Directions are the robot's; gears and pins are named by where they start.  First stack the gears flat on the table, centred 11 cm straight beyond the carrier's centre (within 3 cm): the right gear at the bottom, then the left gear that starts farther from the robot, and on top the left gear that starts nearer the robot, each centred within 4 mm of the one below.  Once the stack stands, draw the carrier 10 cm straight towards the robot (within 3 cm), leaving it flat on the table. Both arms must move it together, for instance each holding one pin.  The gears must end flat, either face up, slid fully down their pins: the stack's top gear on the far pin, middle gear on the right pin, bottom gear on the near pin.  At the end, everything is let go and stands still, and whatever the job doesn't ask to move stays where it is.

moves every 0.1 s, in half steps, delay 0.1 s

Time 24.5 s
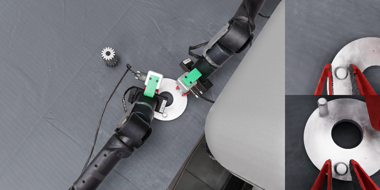C579 R529690290450576459436500577033 L507693295522576561594499466034

R508474504500494500500 L495476493498504501500
R500456524500490500505 L484448492500508500506
R487444544501488502500 L472426495501512502505
R449448580505484504508 L434420517502514503509
R421460603505482504506 L406426537502514503506
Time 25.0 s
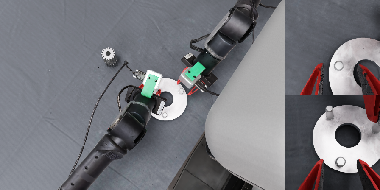C579 R530681293458576451427503568041 L504681293530576558590498457045

R393470619505484504509 L384438558502512503510
R388472616503482505506 L381448564501514502507
R386474610503480505508 L390460570501512502509
R388472601502480503506 L403468574501510502506
R394474592501480502508 L429486565500510500507
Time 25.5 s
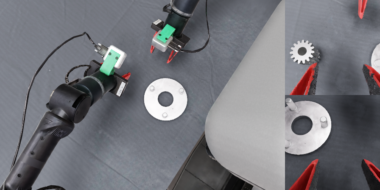C579 R508678320467577445415501552054 L478670307536576554583500445059

R400474583501480502506 L447500557500508500500
R416478564500484503506 L469504539
R427480549500488503500 L484502529
R450486530500492500500 L493500515
R464488518500494500500 L497500507
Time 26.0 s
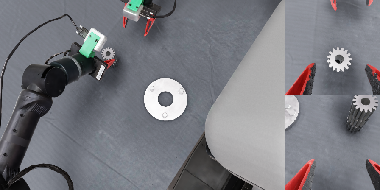C579 R492675337474577442409501541062 L470671315538576553581500442063

R481490504
R487494499
R495496496
R496496498
R497496500
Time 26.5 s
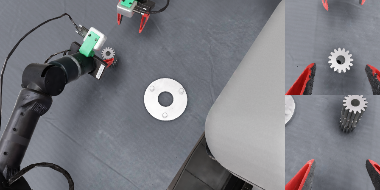C579 R490674337475577441408501539062 L470671315538576553581500442063

R496496501
R497496500
R497498500
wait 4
L507514507
L515528514
L521544519
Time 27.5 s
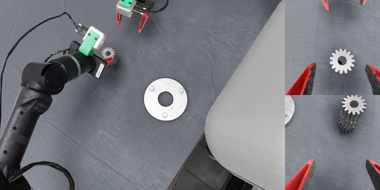C579 R489674337475577441408501539062 L470672317538576552582500442063

L525556519
L520546515
L514530510
L506514505500502500489
L500506503500502500489
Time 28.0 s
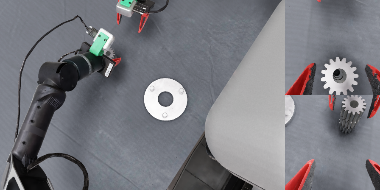C579 R489674337475577441408501539062 L474681319538576552581499441059

L498502501500500500475
L500500500500500500481
L500484497500500500480
L499470496500498500483
L523464474501500502483
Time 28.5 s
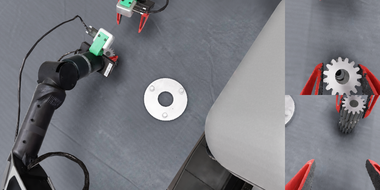C579 R489674337475577441408501539062 L475680319539577551581498442042

L547466452503500500483
L577480421
L591492407
R492502489 L594500401
R483504480 L593502407
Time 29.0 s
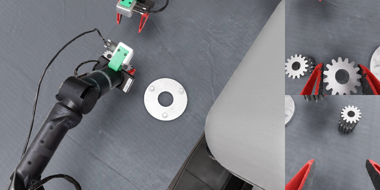C579 R489674337475577441408501539062 L492676302538577551582498442042

R462506453 L578512433
R445510433 L564520455
R443508423 L538524485
R447508425 L527520503502502499490
R463506448 L511512512
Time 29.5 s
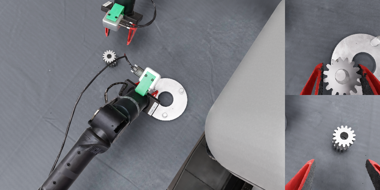C579 R479674325475577441408501539062 L505680292539577551581498442042

R476506466 L508506511
R490506483 L505502507
R497506495 L503498505
R500506500 L505496504
R501506502 L504496502
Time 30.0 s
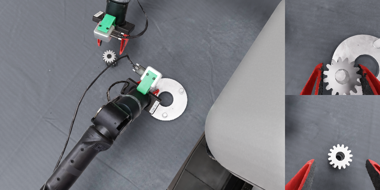C579 R475675320476577440408500538062 L505682293538577551582498442042

R501506502 L504496502
R501504502 L504496502
L504496502
L504498502
hold
hold
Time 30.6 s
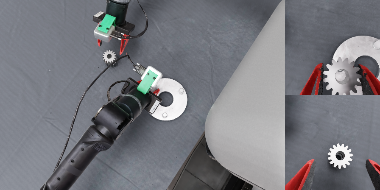C579 R475675320475577441408500539062 L505682294538577551581498442042

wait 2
L502506503
L506512505
R497508495 L509516509
R494514492 L507518510
R490530483 L503516508
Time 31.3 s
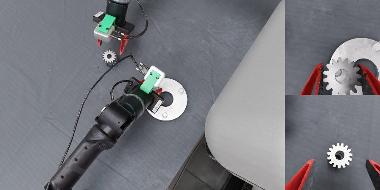C579 R475676321475577441408500539062 L508684295539576551581498441042

R488542472 L500512503
R489544471 L497514502
R496538473 L497516502
R497524482 L498522501
R497516490 L497526500
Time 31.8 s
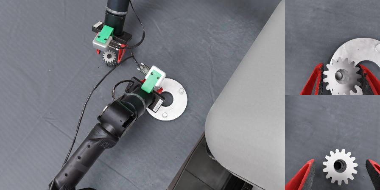C579 R473685316475577441408501540062 L508686296539576552581499441042

R497508492501500502490 L494530499
R498502497501500502490 L492538496
R500500497500500500474 L491540491496496501490
R500498497498498501479 L490542490494496502490
R500498497498498501489 L490540485490496503490
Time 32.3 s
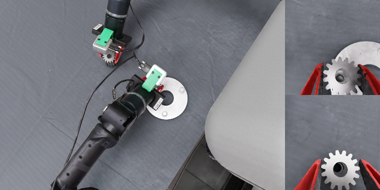C579 R473686316474577442408500540042 L509686298541573555579502439042

R499500498500500500492 L487540482488494501490
R500500497500500500492 L486538483487494502490
R499500498500500500491 L485538482487494502490
L486538480487494502490
L485538482487494502490
L485538482487494502490
L486538480488496504490
L485538482488496504490
L486538480487494502490
L485538482487494502490
L485538482488494501490
L486538480488494501490
R500500500 L500500500500500500490
L500500500
L498504497
L495508496
L493508497
L493508497
L495508496
L497506495
L498506497
L498498497
L497490495496498501490
L491478491491496501490
L486468488490496503490
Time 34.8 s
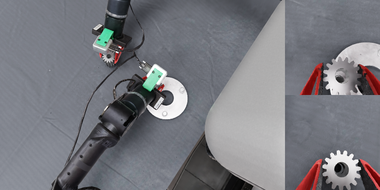C579 R473686316475577442408500540042 L508686297539575553580500441042

L482466485494498502490
L482470481
L489494491
L500510503
L507512510
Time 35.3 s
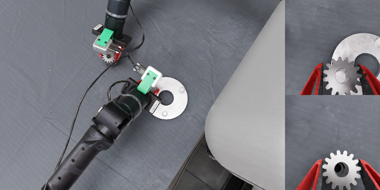C579 R473686316475577442408500540042 L505684294538578551582498442042

L512504511
L508500511
L505498511
L503496508
L503496505
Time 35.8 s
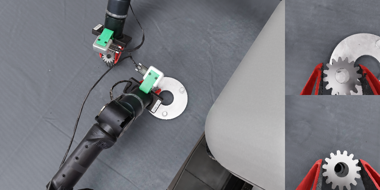C579 R473686316475577442408500540042 L507686295539577550581497442042

L503494505
L503494505
L502494506
L502494506
L502494506
L501496504
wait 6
L500500500502498499490
L498500501503498498490
L501500502507500495490
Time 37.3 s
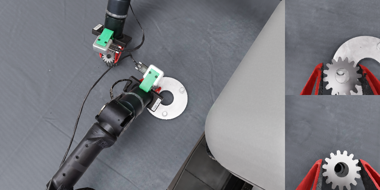C579 R473686316475577442408500540042 L507685296539576552581499442042

L502502503508500494490
L500506500505498494490
L500506500504498495490
L499504498
hold
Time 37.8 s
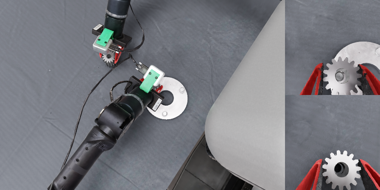C579 R473686316475577442408500540042 L508685297542572556581498442042

hold
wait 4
L503500500
L505500504
L505502504
L505502504
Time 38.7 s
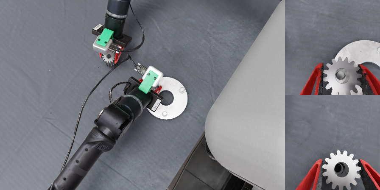C579 R473686316475577442408500540042 L507685297541572556581498442042

L504506502
L502510503
L502514503
L504516502
L503512500
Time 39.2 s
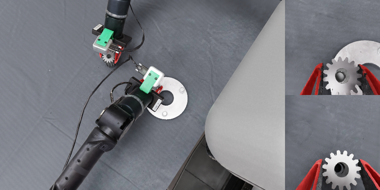C579 R473686316475577442408500540042 L508688297542571556581498442042

L503504500
hold
hold
L501510502
L501518502
L503520500
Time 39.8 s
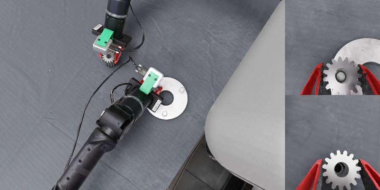C579 R473686316475577442408500540042 L508689297542571556581499442042

L503518500
L501512502
L501504502
hold
hold
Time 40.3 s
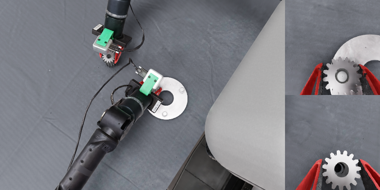C579 R473686316475577442408500540042 L508692297541572556581498442042

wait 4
R500482500 L503500500500500500517
R501466502 L501500502500500500517
R520444503 L495484496498500501514
R529424509 L487470485
R573438517 L457448481
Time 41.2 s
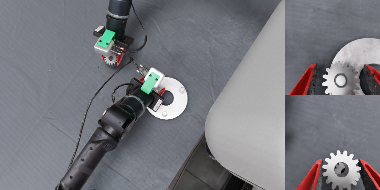C579 R477679313477577440408502538042 L509689298542571557581499441058

R610462518 L428440478498500504500
R639484510 L377458492496498508500
R645496508 L347480505495496506500
R644500486 L350504545493494507505
R641500467 L372512576493494505505
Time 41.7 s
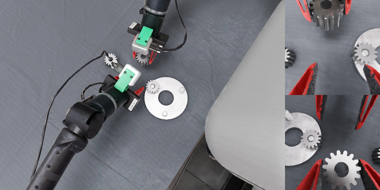C579 R506674310476577441408500538042 L483681298540574554580500441060

R626500446 L423512589495498503500
R616502432 L456510587
R589510432 L477508561
R567518435 L485508538
R532524458 L490504514
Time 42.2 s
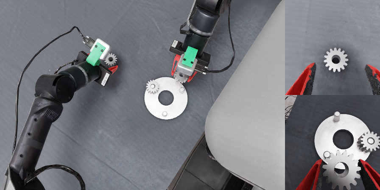C579 R529676296474578442408499540042 L472683315539575553580501441063

R510522473 L491504501
R497516485 L495502496
R496510491 L494502495
R497502492 L494502495
R498498497 L494502495
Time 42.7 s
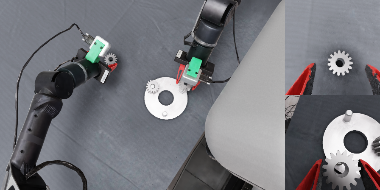C579 R531680293475578442408501540042 L471684316539575553581500441063

R496496498 L495500496
R496496498
R496496498
R497498500
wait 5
R498504497
R495510493
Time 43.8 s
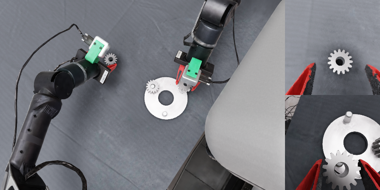C579 R531680293475577442408500540042 L471684316539576553581500441063

R496514491
R497516490
R500514490 L503510505
R501512492 L509518509
R503510493 L513532515
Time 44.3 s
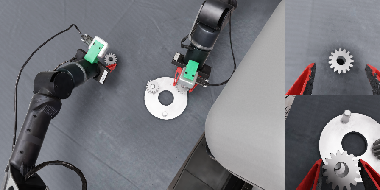C579 R529682292475577442408500540042 L470685316538576553581500442063

R501508494 L525544522
R502510496 L524544520
R504512495 L519536516
R504518495 L511524512
R504524495 L509516509
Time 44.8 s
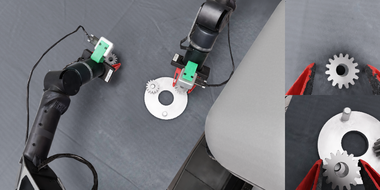C579 R529684291474577442408499540042 L473693319539576552581499441063

R505528497 L507510507500500500490
R507536500 L505506504498500501490
R508538501 L504504502500500500474
R511540505504500495490 L502502503501500502480
R513538508505500494490 L502502503501500502489
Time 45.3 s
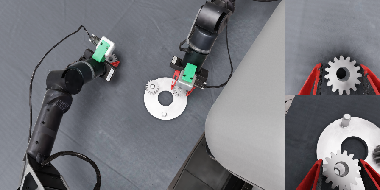C579 R527684289472573438408498539042 L474694320539576552581499442042

R515538511506500491490 L503502500501502502492
R516538513507502490490 L503502500500502500492
R516538513509502491490 L503502500500500500492
R516538513509500491490
R516538513509500491490
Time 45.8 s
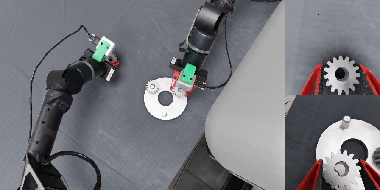C579 R527684289472573438408498539042 L474694320538576552581499442042

R516538513509500491490
R516538513509500491490
R516538513509500491490
R516538513509502491490
R516538513509502491490
R518538515509500491490
R518538515509500491490
R500500500500500500490 L500500500
hold
R501504502
R504506502
R504506502
R503506500
R501504502
R501504502
R501504502
R502498503
R503492505
R505480507498500497490
R506470508
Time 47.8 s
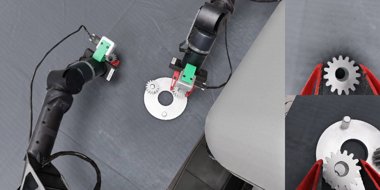C579 R528684289473573438408499539042 L474694320538576553581500442042

R509468513
R513468515497500502490
R511486509
R504500502
R500504493
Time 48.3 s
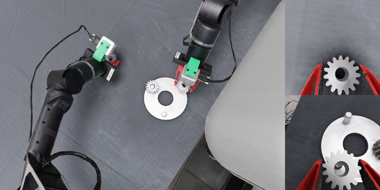C579 R530682293473574438408501540042 L474694320538576553581500442042

R499500488
R498498487
R496496488
R496494491
R496492491
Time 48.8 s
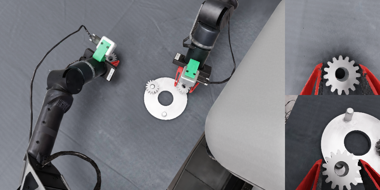C579 R530684292474574438408501540042 L474694320538576553581500442042

R497490492
R499490491
R499490491
R499490491
R500492493
R499494496
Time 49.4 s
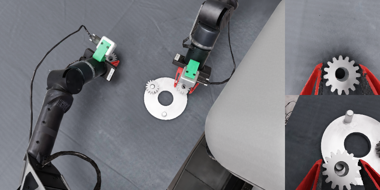C579 R530683291473573437408501540042 L474694320538576553581500442042

R499496498
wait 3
R497500500
R499502498
R498504497
R498506497
R499510498
R500514500
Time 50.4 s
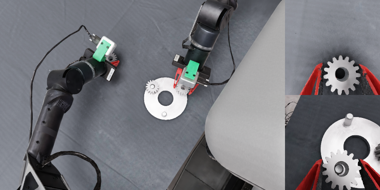C579 R529683290473573437408500539042 L474694320538576553581500442042

R502516499
R502518499
R502514499
R504510499
R506510501
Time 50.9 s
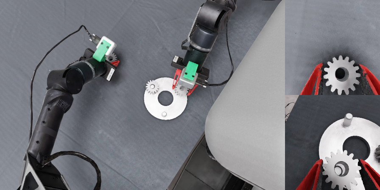C579 R528684290472572436408499539042 L474694320538576553581500442042

R506510501
R504510502
R504510502
R504510502
R504508502
R504508502
R504508502
R504508502
R504508502
R504508502
R504508502
R504508502
R504508502
R509494506
R514482510
R515478511
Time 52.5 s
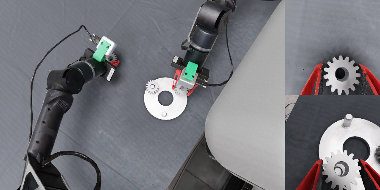C579 R529684290473572436408500539042 L474694320538576553581500442042

R511476512
R500486507
R492494499
R488496496
R490496493
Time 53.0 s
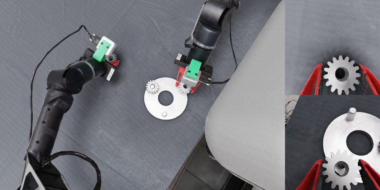C579 R531684291474573437408501539042 L474694320538576553581500442042

R490498493
R492500496
R496506498
R497508500
hold
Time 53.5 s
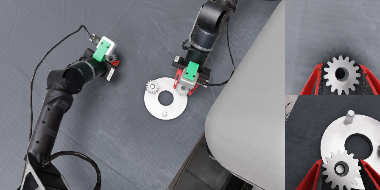C579 R530686290473573437408501540042 L474694320538576553581500442042

R499496498
R497492500
R497492500
R497492500
R497490500
R498492501
R498494501
R497494500
R499496498
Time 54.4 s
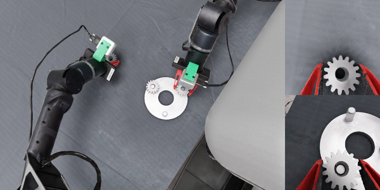C579 R530686290473573437408500539042 L474694320538576553581500442042

hold
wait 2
R500508500
R500518500
R500524500
R501526502
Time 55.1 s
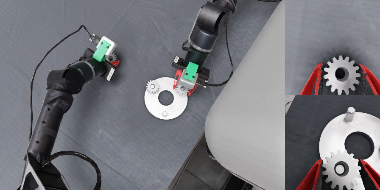C579 R530688291473572437408500540042 L474694320538576553581500442042

R500518500
R502510499
R500506500
R502504499
R502504499
R502504499
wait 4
R498502501500500500517 L499484498
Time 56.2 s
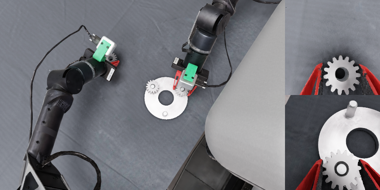C579 R530690291473573437408500539042 L474694320538576553581500442042

R498502501500500500517 L496466498
R502488506500500500512 L500432493
R505476511 L500398493
R514454527 L525402463505502504490
R521438547 L550424433503502505490
